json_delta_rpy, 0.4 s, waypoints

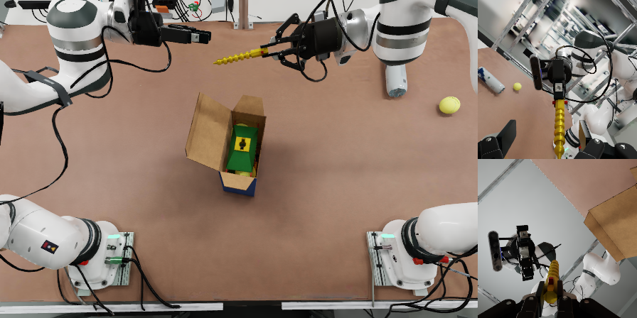R 409 -40 483, -15 98 -14, -69 -20 -70, 18. L 437 100 500, -8 -99 -13, -75 -2 66, 76. Camera -81 21 1039, 35 1 -94, 0 -100 -1

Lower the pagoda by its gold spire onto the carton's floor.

{"right": {"position": {"x": -8.5, "y": 12.2, "z": -12.4}, "rotation": {"roll": -10.0, "pitch": 1.9, "yaw": 12.7}, "grip": 0.00}, "left": {"position": {"x": -15.8, "y": 39.9, "z": -20.2}, "rotation": {"roll": 4.8, "pitch": -8.7, "yaw": -6.3}, "grip": 0.63}}
